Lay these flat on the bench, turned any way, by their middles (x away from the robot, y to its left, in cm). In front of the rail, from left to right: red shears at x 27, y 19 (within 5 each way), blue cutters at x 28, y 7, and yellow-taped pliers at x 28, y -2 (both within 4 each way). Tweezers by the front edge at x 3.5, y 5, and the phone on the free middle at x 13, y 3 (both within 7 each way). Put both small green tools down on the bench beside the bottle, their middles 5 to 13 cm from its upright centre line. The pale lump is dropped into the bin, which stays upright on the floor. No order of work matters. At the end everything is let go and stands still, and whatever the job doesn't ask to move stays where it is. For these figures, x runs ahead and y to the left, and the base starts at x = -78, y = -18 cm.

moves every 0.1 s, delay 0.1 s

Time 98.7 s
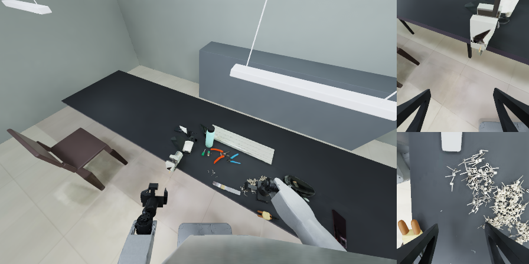C553 R591720286499600501529499596063e615638183 L438698296493562578599514498089e448634149 E500553

R522498440e518469450
R521498442e516468453
R517499452e512473463
R512500462e509478472
R505499480
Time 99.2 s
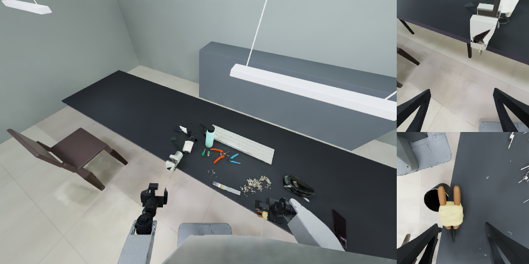C553 R600720263500600500528500596063e620628166 L438698296493562578599514498089e448634149 E500553

R501498494
R500496504
R501497503
R501497503
R501497503
R500497502
R500497502
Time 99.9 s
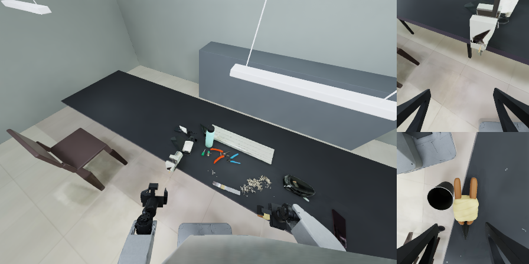C553 R600720261500600499527501596063e621626163 L438698296493562578599514498089e448634149 E500553

R500498501
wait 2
R501508502
R502517505500499500500
R502521505
R500520501
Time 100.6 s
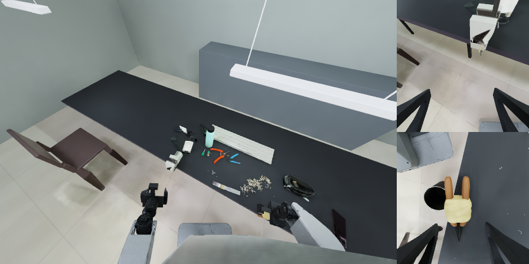C553 R602724264501600501526499597063e621627165 L438698296493562578599514498089e448634149 E500553

R498515499
R497510498
R498506499
R498505499
R498504499
